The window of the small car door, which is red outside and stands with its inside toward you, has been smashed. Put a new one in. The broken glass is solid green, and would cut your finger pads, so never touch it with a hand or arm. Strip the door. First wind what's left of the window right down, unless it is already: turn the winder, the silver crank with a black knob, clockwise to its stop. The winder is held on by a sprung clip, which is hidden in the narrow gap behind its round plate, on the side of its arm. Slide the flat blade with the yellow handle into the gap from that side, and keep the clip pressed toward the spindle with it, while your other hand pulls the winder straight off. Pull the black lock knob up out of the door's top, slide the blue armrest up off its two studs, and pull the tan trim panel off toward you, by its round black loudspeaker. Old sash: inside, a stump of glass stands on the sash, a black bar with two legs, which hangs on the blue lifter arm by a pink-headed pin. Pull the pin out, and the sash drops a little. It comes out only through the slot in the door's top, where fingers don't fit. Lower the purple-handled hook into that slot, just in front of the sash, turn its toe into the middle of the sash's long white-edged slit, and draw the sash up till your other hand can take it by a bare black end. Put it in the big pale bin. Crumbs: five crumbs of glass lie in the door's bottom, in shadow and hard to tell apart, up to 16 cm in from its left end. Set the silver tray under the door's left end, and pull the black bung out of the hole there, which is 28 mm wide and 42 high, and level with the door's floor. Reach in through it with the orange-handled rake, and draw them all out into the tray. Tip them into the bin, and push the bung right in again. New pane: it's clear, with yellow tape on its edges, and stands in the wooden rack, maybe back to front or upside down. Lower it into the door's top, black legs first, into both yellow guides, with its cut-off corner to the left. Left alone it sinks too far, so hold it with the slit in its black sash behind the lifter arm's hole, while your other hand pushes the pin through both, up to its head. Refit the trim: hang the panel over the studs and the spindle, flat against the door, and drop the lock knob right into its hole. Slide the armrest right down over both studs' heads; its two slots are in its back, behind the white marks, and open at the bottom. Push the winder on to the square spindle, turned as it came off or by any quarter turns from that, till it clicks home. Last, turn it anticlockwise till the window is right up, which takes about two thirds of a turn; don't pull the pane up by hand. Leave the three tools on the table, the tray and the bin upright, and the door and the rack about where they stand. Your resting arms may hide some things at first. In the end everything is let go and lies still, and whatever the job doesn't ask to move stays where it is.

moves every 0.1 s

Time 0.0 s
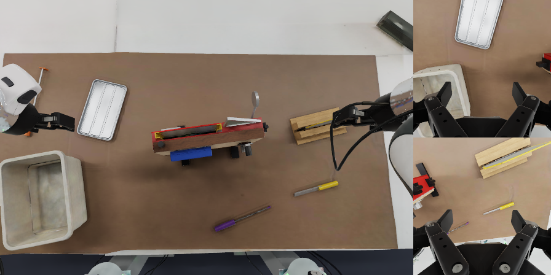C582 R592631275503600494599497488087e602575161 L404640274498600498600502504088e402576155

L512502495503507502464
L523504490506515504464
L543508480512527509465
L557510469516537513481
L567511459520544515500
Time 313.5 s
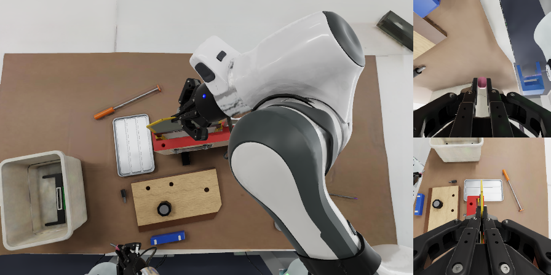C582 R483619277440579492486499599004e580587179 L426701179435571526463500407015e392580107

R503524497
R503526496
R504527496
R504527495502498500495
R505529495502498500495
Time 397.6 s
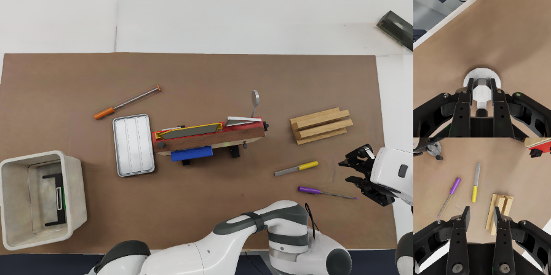C582 R591637248496600508460491591039e613574124 L577715196500600501417499556027e460622182

L499500500500500500473
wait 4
L499492500
L499483500
L499472500
L498461499
L495458498
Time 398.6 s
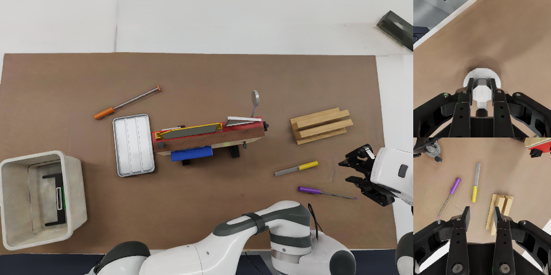C582 R591637248496600508460491591039e613574124 L578711197501600501417501555027e460621182

L493459497
L492470497
L492481496498501502490
L492490495497501502490
L492494494497501502490
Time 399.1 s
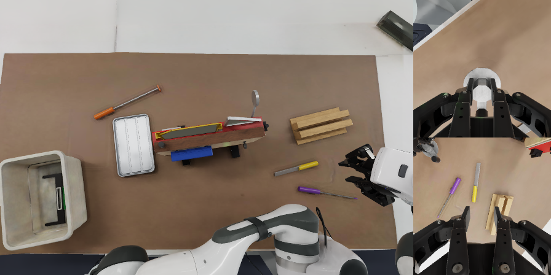C582 R591637248496600508460491591039e613574124 L578702198502600504417499555027e459618181

L492494494497501502490
L492494494497501502490
L493494494497501502490
L494494496498501501490
L496495498
L497497499
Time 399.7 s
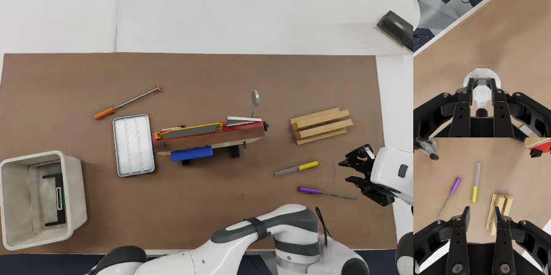C582 R591637248496600508460491591039e613574124 L577701196500600501416500555027e459617181

L497500499
L498502499
L499502499
hold
hold
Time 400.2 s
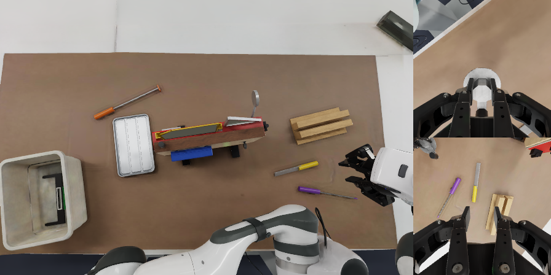C582 R591637248496600508460491591039e613574124 L576701196500600501417499556027e458617180

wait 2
L495496510507504502490
L488492518514508505490
L477486535526514510490
L468480547537518513490
L462473555544522517490
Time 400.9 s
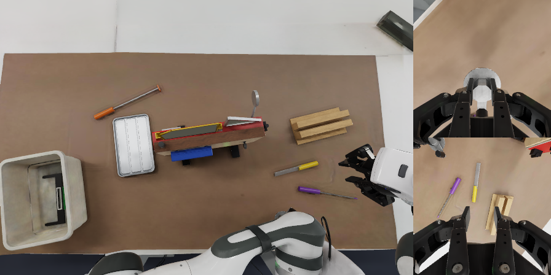C582 R591637248496600508460491591039e613574124 L570698205493597522426480565027e457612178

L458468558548523519490
L456466560549523522490
L455465561549522523490
L455465560549520526490
L456464559548518528490
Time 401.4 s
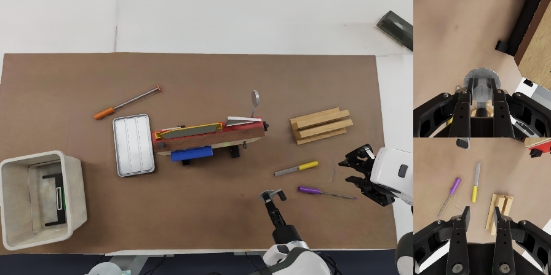C582 R591637248496600508460491591039e613574124 L553689227482564574458426553027e454603170

L460464555547516529490
L464464552545514529490
L472467543539512525490
L479470536533510522490
L488474527525508516490
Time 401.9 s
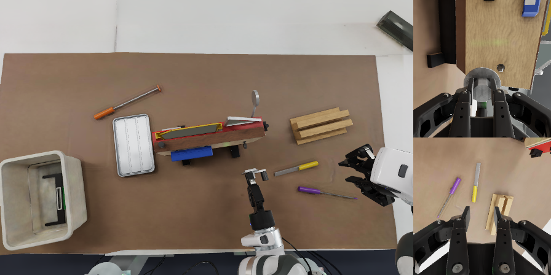C582 R591637248496600508460491591039e613574124 L538681245479519596492402518027e454601167

L495476522519507511490
L502479518514506507490
L505481518511505505490
L507483518509505503490
L508485519507504502490
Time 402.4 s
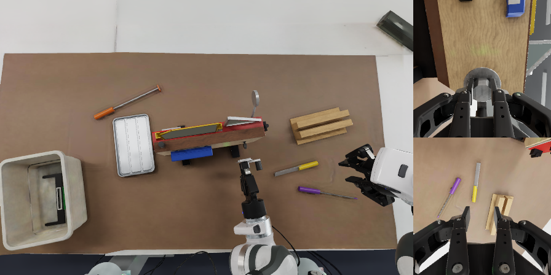C582 R591637248496600508460491591039e613574124 L533678254481504598503400505027e454601168

L510488513506504501490
L512490507505504500490
L515491503504505500490
L516491500504505500490
L516492500504505500490
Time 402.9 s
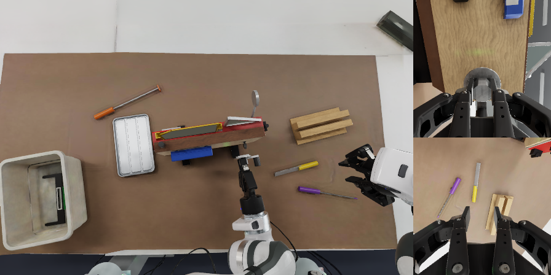C582 R591637248496600508460491591039e613574124 L532677257481502598504400503027e453602169

L516492500503505500490
L513494499503504500490
L510496499502503500490
L506498500
L504499501
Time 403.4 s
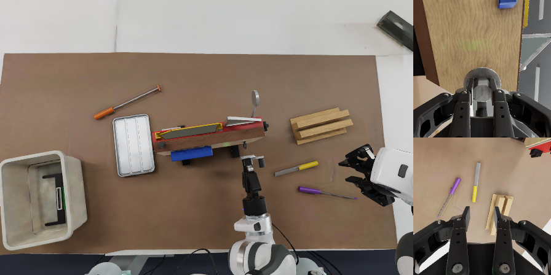C582 R591637248496600508460491591039e613574124 L535675257485499599505400500027e454602169

L502500501
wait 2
L500502501
L500502500
L500502500
L500502500
L500502500
L500502500
L500502500
hold
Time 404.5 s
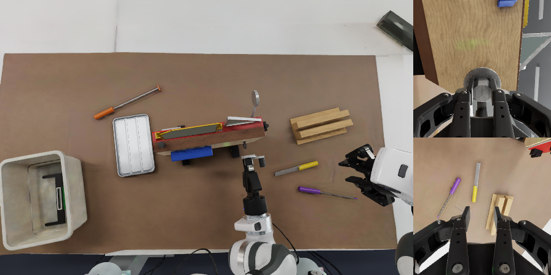C582 R591637248496600508460491591039e613574124 L536675257485499599505400499027e454602169

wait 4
L499499503
L498499506499500500490
L497499509
L496499511
L495499513498500500490
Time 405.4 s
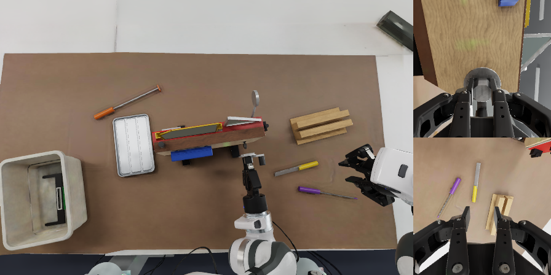C582 R591637248496600508460491591039e613574124 L535675259485499599504400500027e454602169

L495498513
L496498510
L498497506
L499497503
L500497501
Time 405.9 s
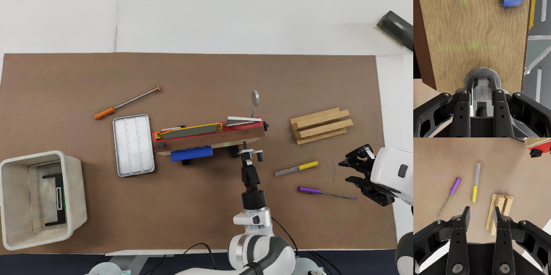C582 R591637248496600508460491591039e613574124 L535675262484501599503400501027e453602170

L499497501
L499497501
L499497501
L499497501
L498497502
L498497503
L498498503
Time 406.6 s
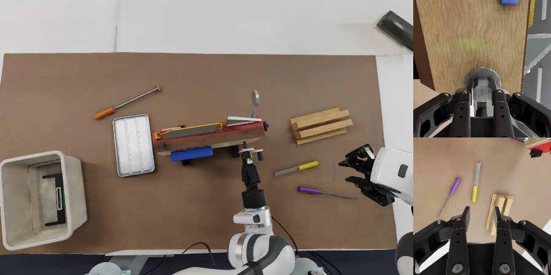C582 R591637248496600508460491591039e613574124 L535674263485501599504400501027e453602170

L498499504
L498500504
L498500505
L498500505
L499500505
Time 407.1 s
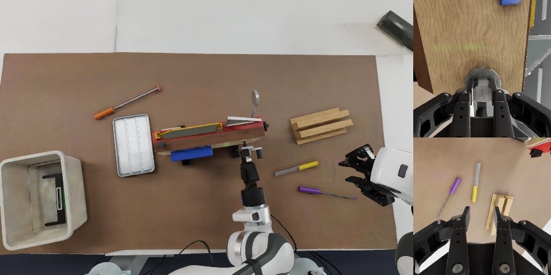C582 R591637248496600508460491591039e613574124 L534674264484501599504400501027e452602171

L500500503
L501500502
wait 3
L501500503
L500500505
L500500507
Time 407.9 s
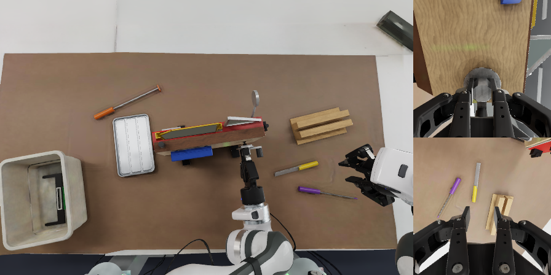C582 R591637248496600508460491591039e613574124 L534674265485501599504400502027e452602171

L499499508
L499499509
L498499510
L498498511
L498498511
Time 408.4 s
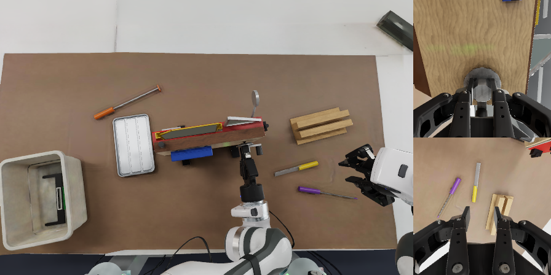C582 R591637248496600508460491591039e613574124 L534675267486501599504400502027e452602172

L498498508
L498498506
L498498505
L498498504
L498498504
L498498504
L498498504
L498498504
L498498504
L499498504
L498498504
L499498504
L499498504
L499499504502498491490
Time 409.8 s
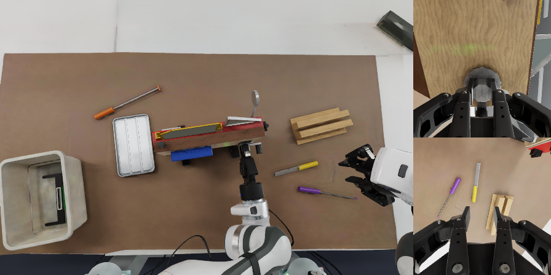C582 R591637248496600508460491591039e613574124 L533675268486501599504400502027e452602172

L499499504503499482490
L499500503505499466490
L500501503507500453490
L500501503508500443490
L501502504509500438490
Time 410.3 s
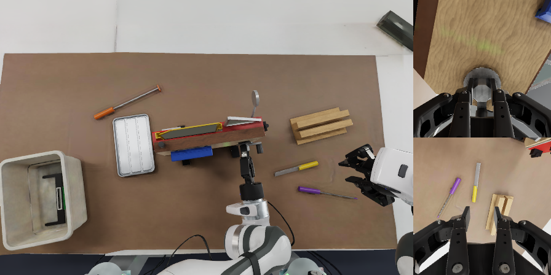C582 R591637248496600508460491591039e613574124 L534675268486501599459409496027e452602173

L501502504510500436490
L501501504510500434490
L502501504510500434490
L502501504510500433490
L502500504510500433490
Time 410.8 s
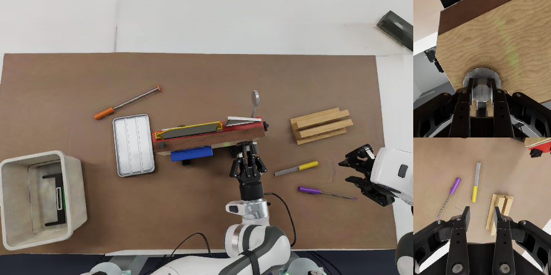C582 R591637248496600508460491591039e613574124 L534675268487500599406468488027e451603174

L502500504510500433490e503506505
L502500504510500433490e503506504
L503499504510499433490
L502499504510499433490
L502498504510499433490
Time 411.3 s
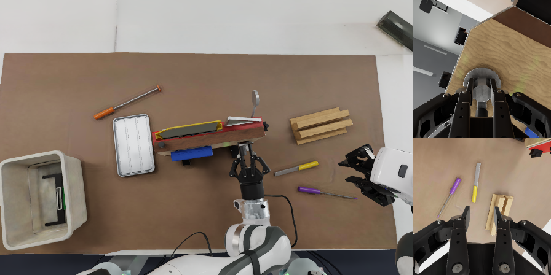C582 R591637248496600508460491591039e613574124 L535675268487499599414549489027e452604175

L502498504510499433490
L502497504510499433490
L501497503510499433490
L501497503510499433490
L500497503510499433490
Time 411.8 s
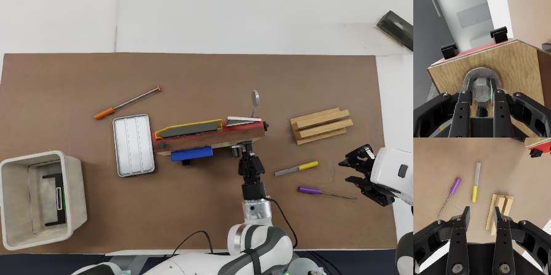C582 R591637248496600508460491591039e613574124 L535675269485499599479598498027e451605177

L500497503510499433490
L500497503510499433490
L499497503510499433490
L499497503510499436490
L498497503509499439490e499502503
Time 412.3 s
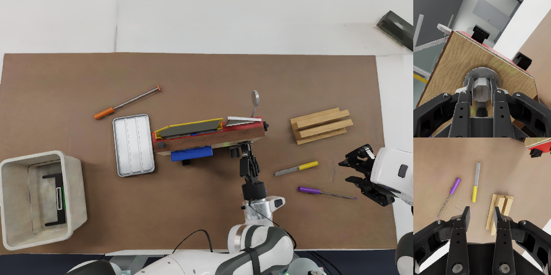C582 R591637248496600508460491591039e613574124 L535674269484500599557582509027e450605178

L498497503508499449490e500501502
L498498503506499458490
L499498503504499473490
L499498503502499483490
L499498503501499490490
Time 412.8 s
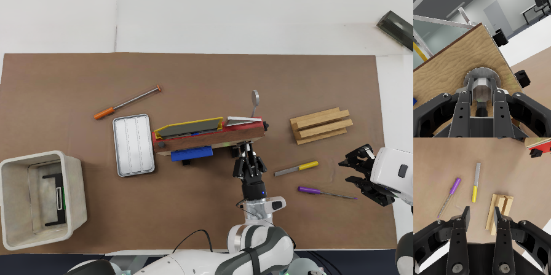C582 R591637248496600508460491591039e613574124 L535674269484500599583554514027e450605179

L499498503501499493490
L499498503501499494490
L499498503501499494490
L499498503501499494525
L499498503501499494525
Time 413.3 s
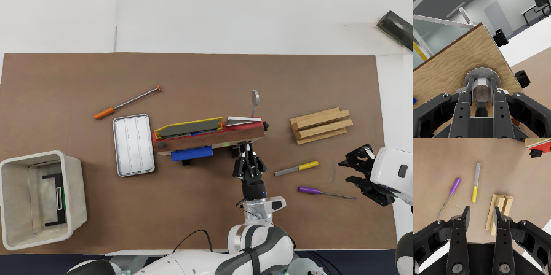C582 R591637248496600508460491591039e613574124 L535674269484500599583554514027e450605179

L499498503501499494525
L500500501500499495518
L499504499500500497500
L499505498
L499505498
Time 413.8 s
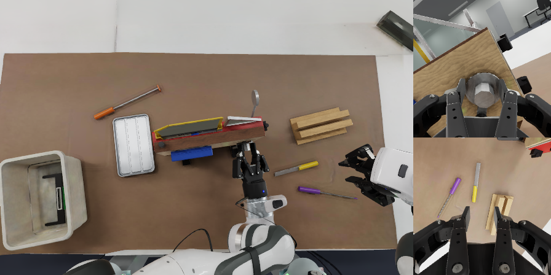C582 R591637248496600508460491591039e613574124 L535672270483499599585550515052e450605179

L499505498
L499505498
L499505498
L499505498
L499505498
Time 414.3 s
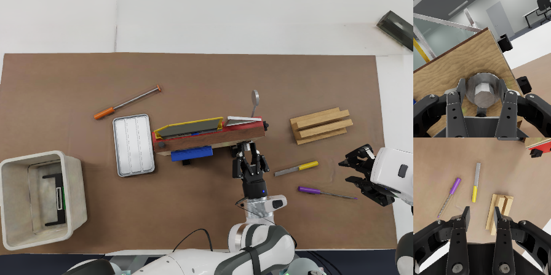C582 R591637248496600508460491591039e613574124 L535672270483499599586549515052e450605179

L499504490
L499502481
L499500473
L500495466
L500491461
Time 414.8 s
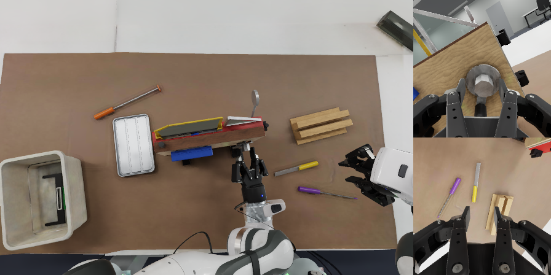C582 R591637248496600508460491591039e613574124 L534674265483499599586549515052e450605178

L498488458
L496485448
L494482439
L494480438
L493480442
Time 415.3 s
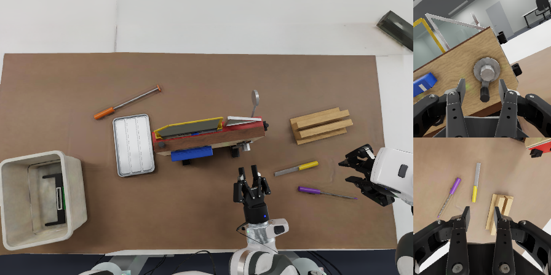C582 R591637248496600508460491591039e613574124 L535672250483500599586549515052e450602174

L493484459
L492488475
L492492486
L492494491
L493494491
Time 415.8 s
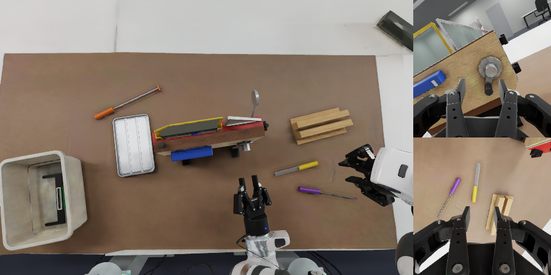C582 R591637248496600508460491591039e613574124 L535670243483500599586549515052e450599171

L494493492
L497493493
L499495495
L501498497
L501502500
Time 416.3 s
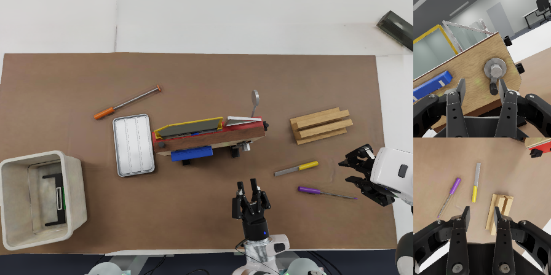C582 R591637248496600508460491591039e613574124 L533668241483499599586549515052e449597168

L502503502
L502504502
L502503502
L503503501
L503503501
L503503501
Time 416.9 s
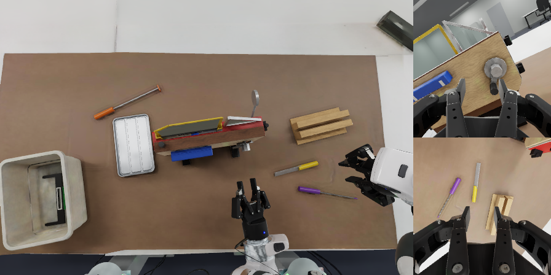C582 R591637248496600508460491591039e613574124 L533668241483499599586549515052e449597168

L502502501
L502502501
L502502501
L502501501
L501501501
L501501501
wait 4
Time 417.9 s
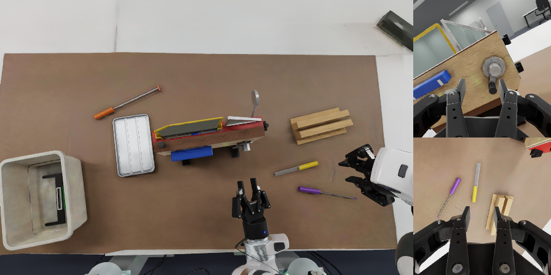C582 R591637248496600508460491591039e613574124 L534669241483500599586549515052e449598169

hold
hold
hold
hold
hold
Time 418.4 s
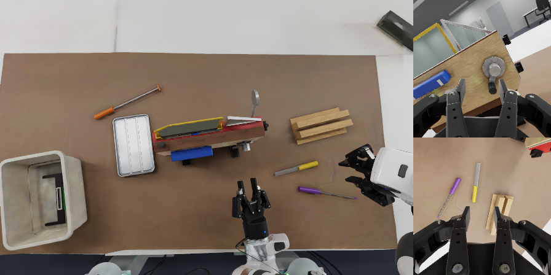C582 R591637248496600508460491591039e613574124 L534669241483500599586549515052e449598169

done
